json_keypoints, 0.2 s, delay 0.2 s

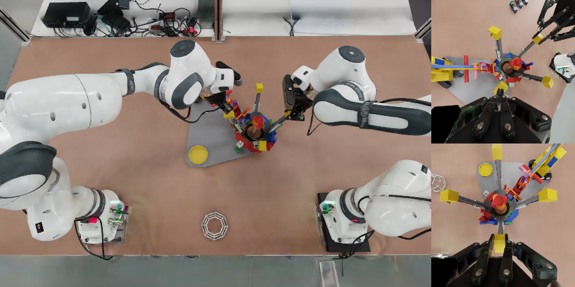R 343 -274 243, 0 19 -98, 100 -1 0, 26. L 342 -19 273, -1 -38 -93, -75 -61 25, 0. Camera -83 20 1058, 34 0 -94, 0 -100 0
{"right": {"points": [343.3, -295.8, 360.9, 320.1, -273.2, 243.1, 366.2, -273.8, 242.9]}, "left": {"points": [342.4, 25.9, 384.5, 334.0, -25.4, 275.8, 349.4, -12.9, 270.7]}}

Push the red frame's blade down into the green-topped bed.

{"right": {"points": [343.4, -295.8, 360.9, 333.2, -273.4, 243.0, 353.2, -273.6, 243.0]}, "left": {"points": [344.4, 23.1, 383.0, 336.1, -27.9, 274.3, 351.2, -15.8, 269.3]}}
